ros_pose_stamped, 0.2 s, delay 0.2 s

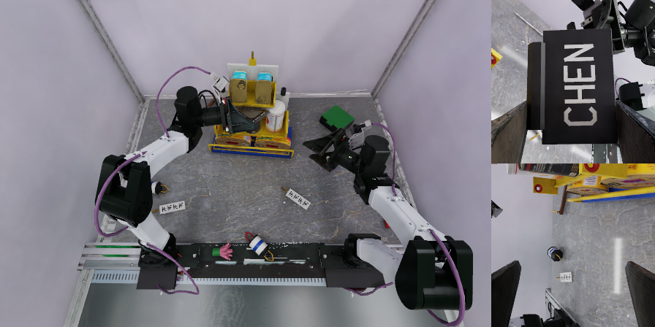R 309 -175 198, 74 62 -26, 2 -41 -91, 83. L 357 21 284, 15 -99 -1, -74 -11 67, 64. Camera -108 16 857, 49 3 -87, 1 -100 -3
right_pose: {position: {x: 0.3085, y: -0.1754, z: 0.1981}, orientation: {x: -0.765, y: 0.211, z: -0.345, w: 0.501}}
right_gripper: {position: 0.0827}
left_pose: {position: {x: 0.3566, y: 0.0209, z: 0.2840}, orientation: {x: 0.667, y: -0.242, z: 0.335, w: 0.620}}
left_gripper: {position: 0.0637}

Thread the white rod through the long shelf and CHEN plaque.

right_pose: {position: {x: 0.2690, y: -0.2621, z: 0.1781}, orientation: {x: -0.836, y: 0.183, z: -0.389, w: 0.341}}
right_gripper: {position: 0.0835}
left_pose: {position: {x: 0.3568, y: -0.0246, z: 0.2637}, orientation: {x: 0.609, y: -0.391, z: 0.399, w: 0.564}}
left_gripper: {position: 0.0227}
